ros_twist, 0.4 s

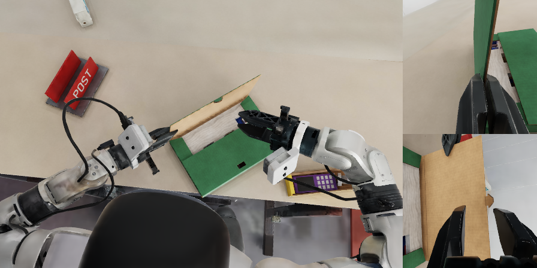R 272 -66 184, 25 92 -31, 32 22 92, 28. L 249 74 108, 68 -69 -27, -73 -67 -15, 2. Camera 83 -21 684, 29 6 -96, 19 -98 0

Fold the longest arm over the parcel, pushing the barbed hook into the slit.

right_twist: {linear: {x: 0.010, y: 0.001, z: 0.010}, angular: {x: -0.06, y: -0.09, z: 0.07}}
right_gripper: {position: 0.029}
left_twist: {linear: {x: 0.000, y: 0.000, z: 0.000}, angular: {x: 0.00, y: 0.00, z: 0.00}}
left_gripper: {position: 0.000}
